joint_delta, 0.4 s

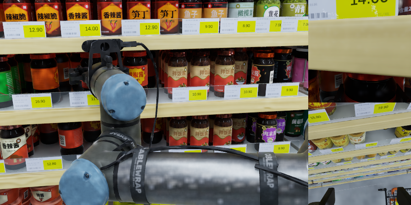R joints -73 -54 -112 -78 83 16, 371 -458 -124, 49 1 -87, -1 -100 -2, 88. L joints -13 -69 -116 5 35 0, 434 699 86, 93 36 2, 36 -93 0, 67. Camera -376 527 236, 96 2 -29, 2 -100 -1

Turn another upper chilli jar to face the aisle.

L557444542510315502486
